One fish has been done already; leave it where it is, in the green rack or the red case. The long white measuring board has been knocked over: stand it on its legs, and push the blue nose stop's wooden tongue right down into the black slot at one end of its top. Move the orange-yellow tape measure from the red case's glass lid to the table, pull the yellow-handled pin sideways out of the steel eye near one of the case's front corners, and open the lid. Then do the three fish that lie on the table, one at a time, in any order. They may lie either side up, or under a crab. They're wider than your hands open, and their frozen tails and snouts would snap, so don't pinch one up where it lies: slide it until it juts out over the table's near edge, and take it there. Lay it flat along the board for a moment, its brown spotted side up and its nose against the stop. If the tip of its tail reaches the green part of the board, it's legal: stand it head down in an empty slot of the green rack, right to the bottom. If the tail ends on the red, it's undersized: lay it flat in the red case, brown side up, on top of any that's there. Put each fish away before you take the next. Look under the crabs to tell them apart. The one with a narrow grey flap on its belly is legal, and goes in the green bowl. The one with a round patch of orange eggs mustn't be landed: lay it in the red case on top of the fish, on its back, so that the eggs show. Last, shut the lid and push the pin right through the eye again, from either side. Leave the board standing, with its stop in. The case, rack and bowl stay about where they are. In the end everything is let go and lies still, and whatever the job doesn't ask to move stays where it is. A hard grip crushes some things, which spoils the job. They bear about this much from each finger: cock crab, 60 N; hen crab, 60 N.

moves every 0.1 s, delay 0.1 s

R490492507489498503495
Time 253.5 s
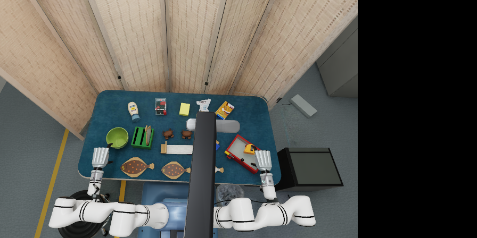C564 R617778327460581544500452588096e629705250 L404782330549577541497454589096e389711253

R480483514477497507495
R460485519476496506500
R445497518478497504500
R434505515480497506496
R433506514484498506500
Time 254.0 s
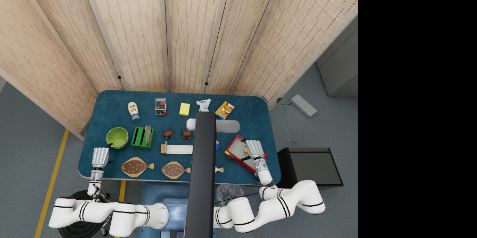C564 R597776336450586510500489599091e624687264 L404782330549577541497454589096e389711253

R433509514487499506500
R432511513489499506500
R432513512492499505500
R433514512494499505500
R434516511496499505500
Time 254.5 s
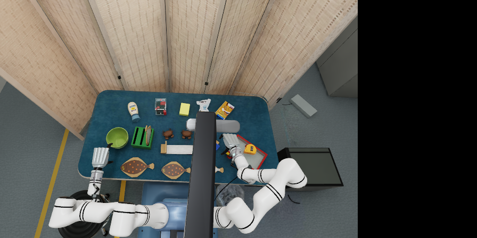C564 R565782344444582495500507600090e612690285 L404782330549577541497454589096e389711253

R436517512498500504500
R437520510499500503500
R437521509501500503500
R438524507502500503500
R439527506503500503500
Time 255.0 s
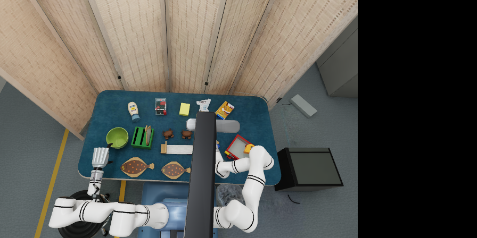C564 R537791350440580494500507600090e594705301 L404782330549577541497454589096e389711253

R442532503504500503500
R445535500505500503500
R457536496503500502500
R469535493502500501500
R484526493
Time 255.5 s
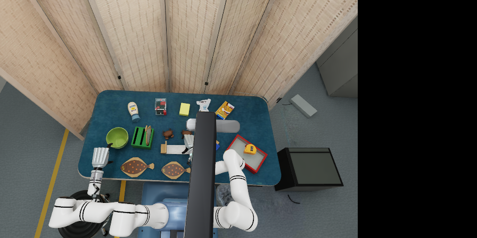C564 R512807352436577500500500600090e573726304 L404782330549577541497454589096e389711253

R492518493
R498508498
R500503499
hold
hold
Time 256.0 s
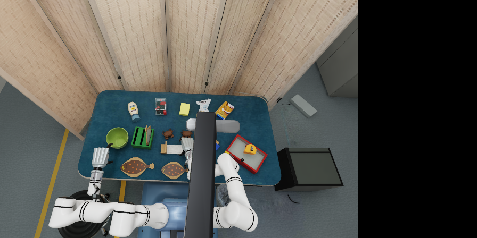C564 R509813350436577500500500600090e568733301 L404782330549577541497454589096e389711253

R497505500
R494509500500500501500
R493511499
R495509499
R497506499
R497506499
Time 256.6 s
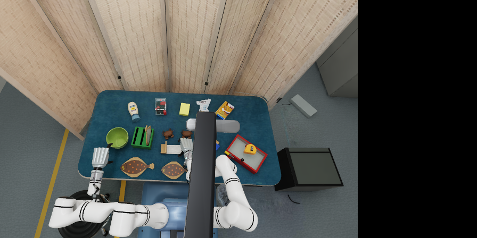C564 R507817350436576501500500600090e566735300 L404782330549577541497454589096e389711253

R497507500
R497505500e492499500
R498504500e492498501
R500504500
R500503499
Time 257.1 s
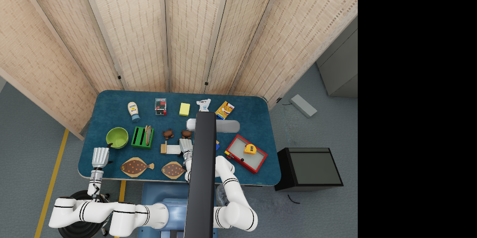C564 R506819350435576501500499600090e563736299 L404782330549577541497454589096e389711253

hold
hold
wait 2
R500501500
R500502500
R500502500
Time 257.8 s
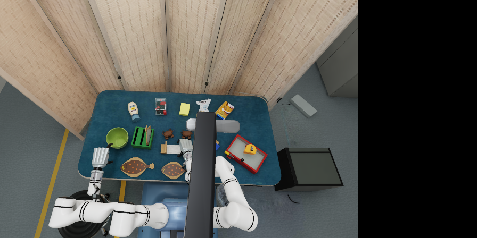C564 R506820350436576501500499600090e563737299 L404782330549577541497454589096e389711253

R500502500
R500502500
R500502500
R500502500
R500500500
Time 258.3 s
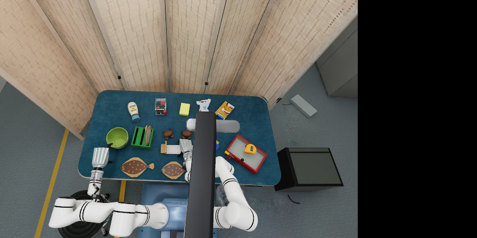C564 R506820350435576501500499600090e562737299 L404782330549577541497454589096e389711253

hold
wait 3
R501501499
R501501499500501500460
R500501499500501500460
R501500500500500500479
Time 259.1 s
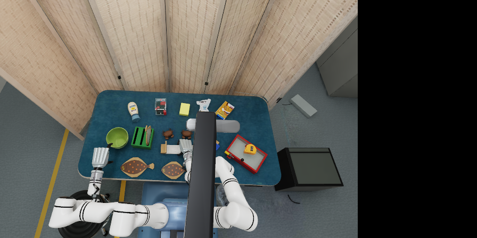C564 R505821350435576501501499600063e563737299 L404782330549577541497454589096e389711253

R501500500500500500481
R501500501500500500481
R501500501500500500481
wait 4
R500493500
R500485500
R499479501
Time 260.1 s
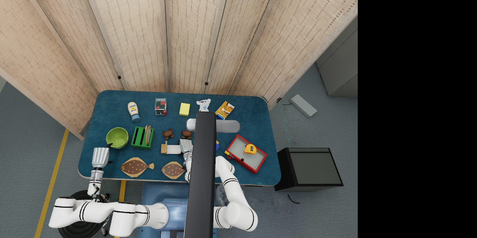C564 R506819349436577500500501600064e563736300 L404782330549577541497454589096e389711253

R498478502
R498486501
R498494501
hold
R499498500
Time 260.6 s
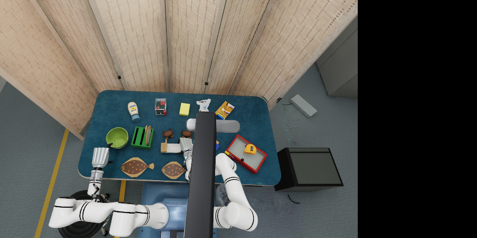C564 R506813350435576500501500600064e566731302 L404782330549577541497454589096e389710253

R499498500
R499498501
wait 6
R498488502486501506490 L522493503492505504484
R496477504471501512490 L544486507485511509484
R495466511467503515490 L558479513486512505476
R496467510467505514490 L559480514487509502482
R494477508481504510490 L536487508493505500494
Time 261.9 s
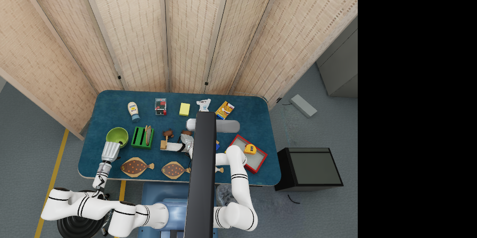C564 R506805350424558471500544590064e574714307 L424775334545588518513473595063e391695261

R495477510484508508490 L537487509499505500485
R496484502485507505490 L522495506500503501484
R495475511483512508490 L540487511501506499495
R495480507485509507490 L524494507500503502500
R490470507485515508490 L541489510506506501487
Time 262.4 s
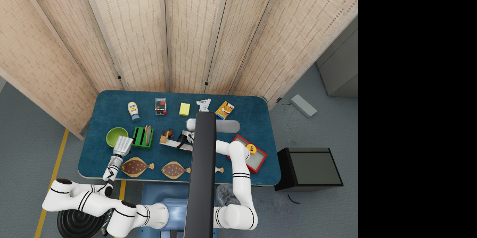C564 R504796353415542468505566575064e573701308 L440770338544588515522473594047e394695269

R488462503483518507490 L549490513511507505487
R489468501488513505490 L567489516516509504494
R492479500494507503490 L564492517518508505500
R496491498497503501490 L564499516519508505500
R498496500 L564503516520508506500
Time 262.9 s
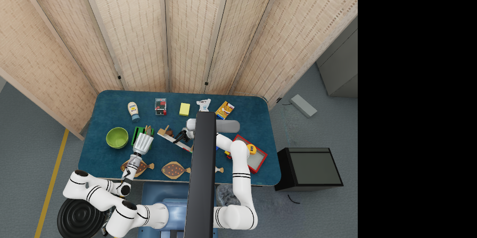C564 R500784353408531478512579561064e572698308 L465767344536588532537455581033e399713279

L554510512515507505500
L544513510510505503500
L529513507506502502500
L522511504503502501500
L510505503
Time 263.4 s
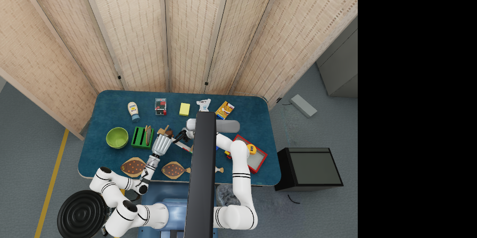C564 R500783353407531478512579560064e572698308 L488773349534582547548442566033e414734287

L504501501
hold
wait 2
L502505504
L504509506
L505510506499500500500
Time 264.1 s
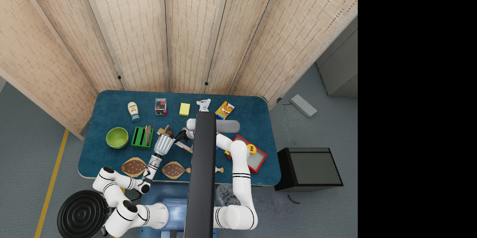C564 R500783353407530478512579560064e572698308 L489775350534581547548442566033e417736288

L504508504
L503506504
L503506504
L503506504
L502507503
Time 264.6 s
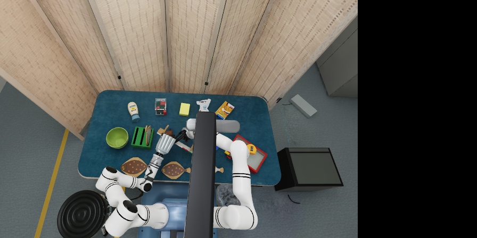C564 R500783353407530478512579560064e572698308 L491779352534582546548442566033e419738288

L502507503
L502504502
L502501501500500500470
L501500500500500500470
hold
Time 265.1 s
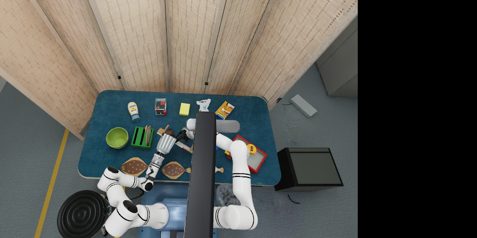C564 R500783353407530478512579560064e572698308 L492780353534582546548442566006e421739289

hold
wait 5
R500500500500500500527
R500500500500500500527
R500500500500500500513
hold
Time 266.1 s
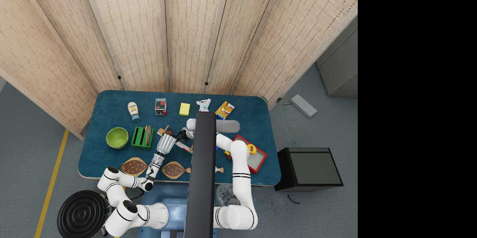C564 R500783353407530478512579560077e572698308 L492781353534582546548443566007e421740289

hold
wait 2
R514496504
R528492507
R535483514501500500500
R533476516503499500500
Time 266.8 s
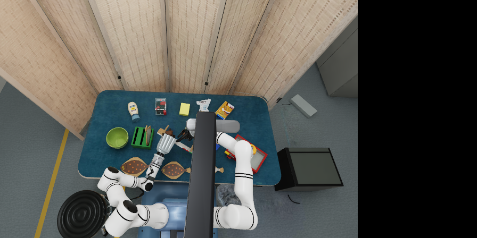C564 R509779355408531477511579561078e580696306 L492780353534582546548443566007e421740289

R541473512509494500500
R552475503513488498500
R558487488515488499500
R556497476517488501500
R554509463514491502500 L498493510488498498498
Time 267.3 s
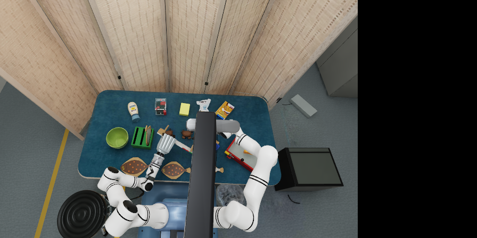C564 R531770355412537470501565576078e599690297 L492780353534582546548443566007e420738289

R551512461513494504500 L496485519477496496498
R549516457511498505500e549508444 L498482519472493490498
R548517457509502506500e545519437 L502489512469492485498
R547519457508504507500 L505494508469492482498
R546519459507508509500 L505494507470491481498
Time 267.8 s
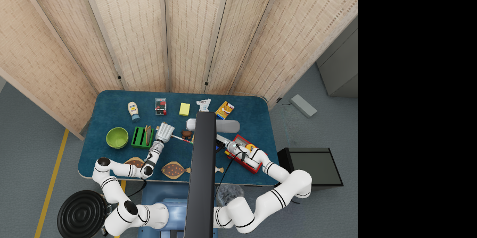C564 R559779333410537476494545589078e624694266 L492775361547588507531476592007e416720296

R547520461506510509500 L506496505471490479498
R547518463506510509500 L505496505472488478498
R548516469507509507500 L505498504472486478498
R548516472507507506500 L506498503473486478498
R537511481505504504500 L507499502474485477498
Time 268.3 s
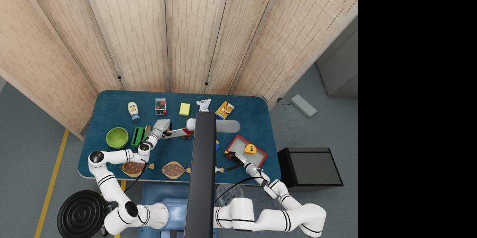C564 R583787315404526494503533594078e630701239 L494775362578560480509521597007e416704300

R527508487503501502500 L507499503474483477498
R512502495e499506494 L508500502474482478498
R504502498e499505494 L507500502474481478498
L507501502475479479498
L508501502475477479498
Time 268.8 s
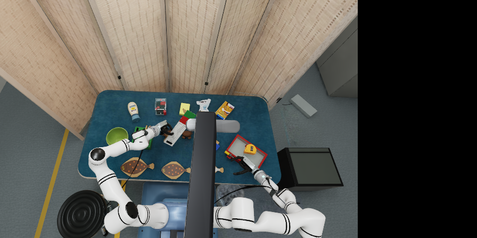C564 R590789312403524496504530595078e629703236 L497775362598518492494564577007e419700301

L510503499475478481498
L509503500475477482498
L509504500475475483498
L509505499475475485498
L509506497476475487498
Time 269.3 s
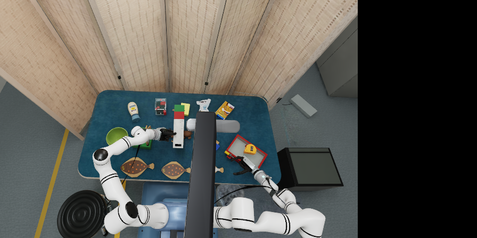C564 R590789312403524496504530595078e629703236 L502777362596495529492591541007e421706302

L510506498476474488498
L512507496477474491498
L513508496477473493498
L514510493479473497498
L514512492480471500498
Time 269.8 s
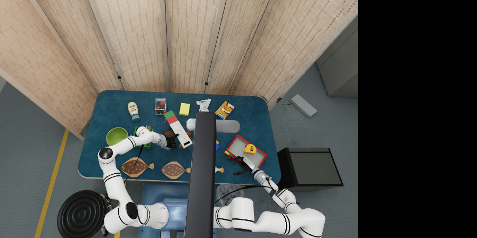C564 R590789312403524496504530595078e629703236 L506781361567505574499600494007e426707305

L515515491486471504498
L514518490489470508498
L512522489497471511498
L509525490503470513498
L501527491504475511498
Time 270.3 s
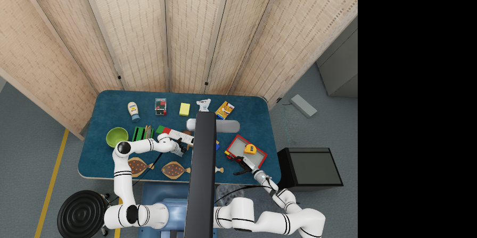C564 R590789312403524496504530595078e629703236 L510791357508527596500596473007e444702310

L495526493503479508498
L489518499502486504498
L494509501500494501498
L496511502
L498518501
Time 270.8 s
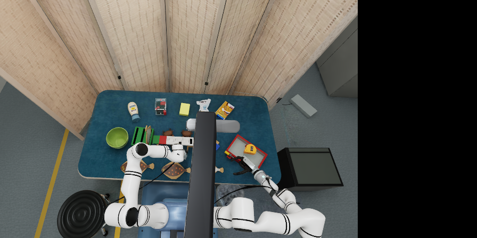C564 R590789312403524496504530595078e629703236 L508800354479524595499597476007e460706310

L499515500
L499508501
L499506497500500500514
L499507492500500500514
L500507492500500500513
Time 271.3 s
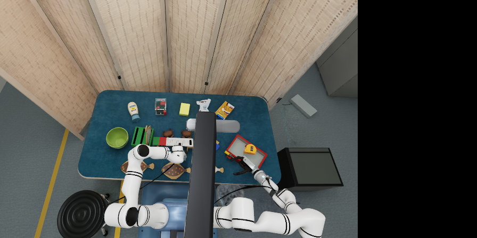C564 R590789312403524496504530595078e629703236 L507806353478524595499597475009e460710310

L500507494500501500509
L499506495500500500512
L499506494500500500509
L500504496500500500505
L500503498
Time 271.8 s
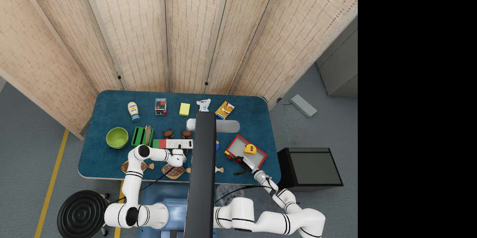C564 R590789312403524496504530595078e629704236 L507808351478523595499597476020e461711310

hold
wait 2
R488498521497503489500 L503497486
R478498539494505481500 L506494472
R476492530495503488500 L507495479
R482497537493501484500 L494493487503508500500
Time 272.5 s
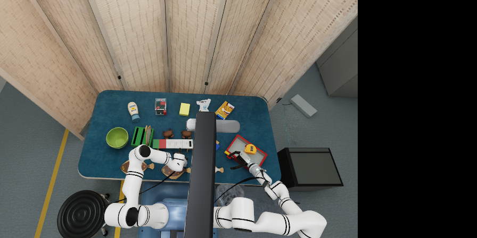C564 R586789321408539498513534593078e629705238 L509807344477524594499597475020e460710310

R485501553490499476500 L481490485506513501500
R480499561498485477507e492496588 L460490480510521502500
R483504557503473479507e483477582 L447487481514526501500
R492509546508470483508 L438488480516524502500
R491508539512469488506 L440488479517521502500
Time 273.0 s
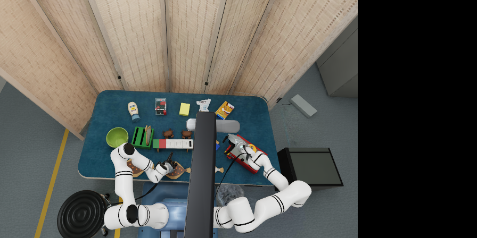C564 R579792349436573474498532595084e625707268 L489801335513503599493600498020e435708306

R491511529514469490506 L440488477518517503500
R491511525517468491505 L438489477518514504500
R490515518518468492506 L440489475518513506500
R489519512519468492505 L439490475518512507500
R486525504519471492500e495541499 L439491475518510507500
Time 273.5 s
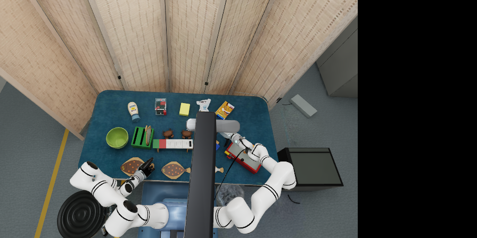C564 R576799360469591471448509585089e617707282 L458794325540473587491594534020e401711283

R484529499519474492500e496546493 L439491473518509508500
R489518497511486496500 L442491471518510508500
R494505498502497500500 L443492470520512509500
R498498501 L461495476516510507500
L480498482510507504500
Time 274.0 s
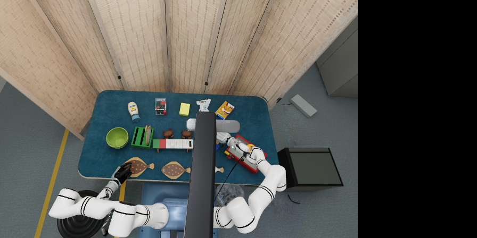C564 R572807360482597481431501572089e616719282 L431790314555453569489578562020e390710260

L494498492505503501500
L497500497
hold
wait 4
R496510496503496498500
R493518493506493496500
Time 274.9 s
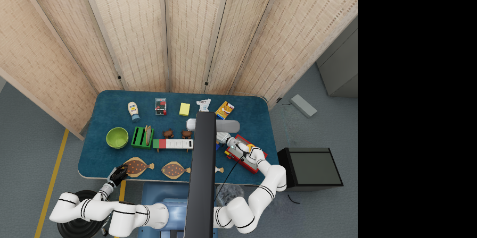C564 R571807360485597483429501570089e615720281 L428789311559450563490573567020e390713257

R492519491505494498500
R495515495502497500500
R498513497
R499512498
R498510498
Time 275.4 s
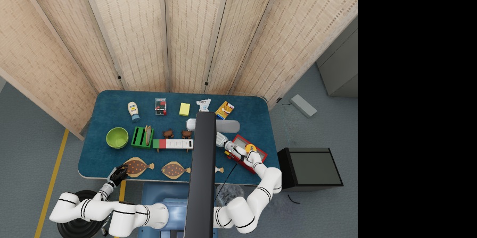C564 R569815358488598487425500566090e613727280 L428789311559450563490573567021e390713257

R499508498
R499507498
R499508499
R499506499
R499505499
